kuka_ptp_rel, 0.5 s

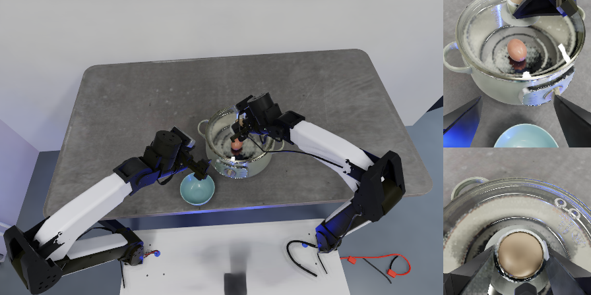R joints 35 87 69 -28 0 -1, 354 -60 182, 55 39 -74, 58 -82 0, 44. L joints -45 60 51 -29 0 2, 237 74 207, 53 -55 -65, -72 -69 0, 66. Camera -163 18 908, 52 -1 -86, -6 -100 -2

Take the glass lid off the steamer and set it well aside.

R: PTP_REL {A1 -2.39, A2 -2.68, A3 6.39, A4 -8.65, A5 0.97, A6 0.83}
R: GRIP(0.0)
L: GRIP(65.1)
